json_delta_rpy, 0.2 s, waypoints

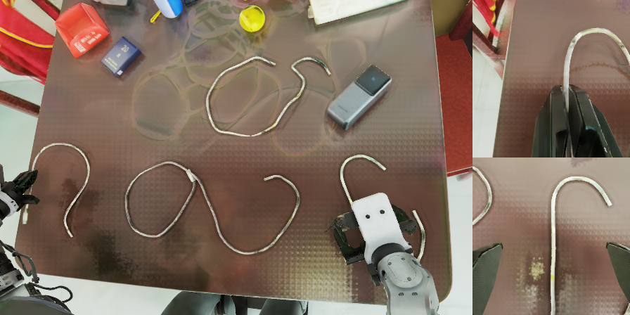R 237 -281 91, 59 25 -77, 38 -93 -1, 81. L 281 428 61, 77 2 -64, 4 -100 2, 4. Camera 179 -209 727, 23 23 -95, 9 -97 -22

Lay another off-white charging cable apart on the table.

{"right": {"position": {"x": 0.1, "y": 0.0, "z": 0.0}, "grip": 1.00}, "left": {"position": {"x": 0.1, "y": -1.7, "z": -16.3}, "rotation": {"roll": -0.1, "pitch": 0.4, "yaw": -0.3}, "grip": 0.00}}
